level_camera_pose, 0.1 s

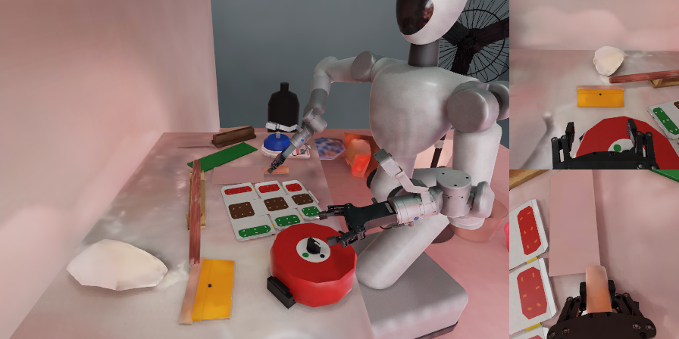R 63 622 1070, -67 71 -19, 3 28 96, 28. L 156 434 494, -95 30 -3, -4 -4 100, 70. Camera 646, 0 51 86, 100 1 0
R516656518433571481503528596028 L539609374405530497496496600070

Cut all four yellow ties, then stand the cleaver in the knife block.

R516652520433571481502528596000
